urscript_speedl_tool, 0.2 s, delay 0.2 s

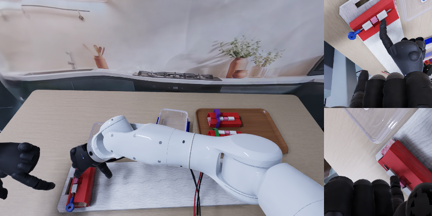R -245 602 295, 12 99 10, 99 -12 -5, 88, tips -41 -98 209, -33 -211 200, -10 -146 111, 0 -145 100, 18 -139 91. L -359 488 195, 1 95 -32, 98 6 20, 86, tips -21 91 211, -12 199 208, -2 137 116, 12 137 103, 26 136 94. Camera 698, 0 72 69, 100 0 0

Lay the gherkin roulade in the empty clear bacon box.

speedl(in_tool([-0.024, -0.032, -0.002, 0.04, 0.13, -0.09]), a=5) # right
rq_move(19) # right
set_thumb([0.000, 0.000, 0.000]) # right
set_index([0.000, 0.000, 0.000]) # right
set_middle([0.000, 0.000, 0.000]) # right
set_ring([0.000, 0.000, 0.000]) # right
set_little([0.000, 0.000, 0.000]) # right
speedl(in_tool([0.109, -0.024, -0.085, -0.09, 0.01, -0.28]), a=5) # left
rq_move(22) # left
set_thumb([0.000, 0.000, 0.000]) # left
set_index([0.000, 0.000, 0.000]) # left
set_middle([0.000, 0.000, 0.000]) # left
set_ring([0.000, 0.000, 0.000]) # left
set_little([0.000, 0.000, 0.000]) # left
